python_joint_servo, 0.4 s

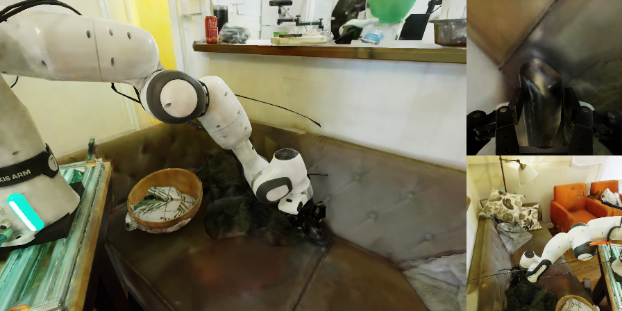R joints 8 98 -10 -55 16 172 100, 731 -16 39, 35 -8 -93, -90 24 -36, 50. Camera 272 -497 687, 28 83 -49, 94 -34 -3
arm.servo_j([0.132, 1.706, -0.176, -0.957, 0.281, 3.002, 1.745])
arm.gripper.move(0.050)

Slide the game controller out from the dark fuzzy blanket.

arm.servo_j([0.043, 1.638, -0.119, -1.088, 0.210, 3.062, 1.683])
